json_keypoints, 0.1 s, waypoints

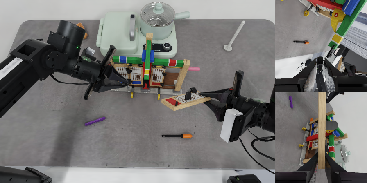R 233 -174 260, 55 70 -46, 62 2 78, 10. L 283 47 245, 4 -80 -60, 46 -52 72, 9. Camera -2 -1 702, 49 1 -87, 1 -100 0
{"right": {"points": [166.3, -257.7, 315.0, 223.6, -174.5, 248.6, 242.1, -173.9, 272.0]}, "left": {"points": [278.0, 142.5, 317.1, 289.4, 39.1, 255.5, 276.0, 54.5, 234.3]}}

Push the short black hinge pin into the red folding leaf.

{"right": {"points": [166.0, -251.1, 318.7, 223.1, -165.1, 256.8, 234.0, -162.7, 273.4]}, "left": {"points": [255.8, 128.4, 359.8, 259.4, 17.1, 313.9, 256.1, 26.1, 296.3]}}
